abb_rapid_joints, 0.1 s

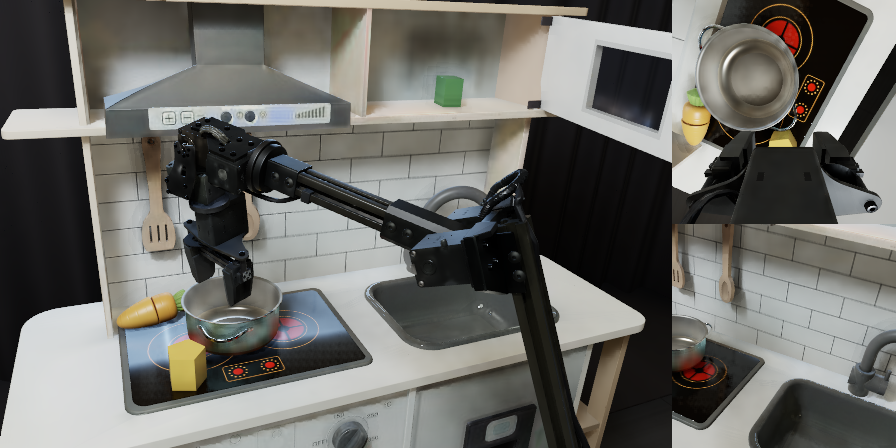R joints 35 21 -31 -10 98 102, 333 195 117, 12 -11 -99, -93 -35 -8, 50. Camera -192 330 396, 83 -43 -37, -44 -90 4
MoveAbsJ [34.6,21.2,-30.9,-10.3,97.6,102.2], vmax, fine, tool0;
g_MoveTo 49.7;

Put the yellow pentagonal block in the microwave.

MoveAbsJ [36.3,26.3,-32.9,-2.2,96.9,111.9], vmax, fine, tool0;
g_MoveTo 50.6;
